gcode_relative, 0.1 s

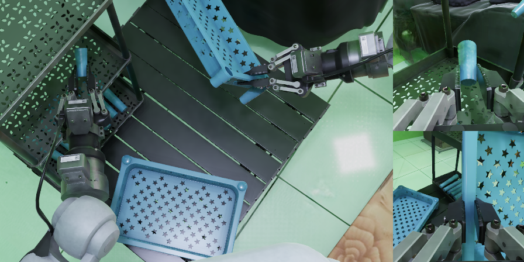R 409 -117 320, 13 92 -38, 99 -8 14, 12. L 478 161 326, 95 -7 -29, -7 -100 0, 18. Camera 102 25 1334, 22 -4 -97, -19 -98 0

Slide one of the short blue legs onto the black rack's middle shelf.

T1 G91 G1 X0.0 Y0.0 Z0.0 A0.0 B0.0 C0.0 S0.0
T2 G91 G1 X14.5 Y8.1 Z-14.9 A0.2 B3.9 C1.5 S0.0
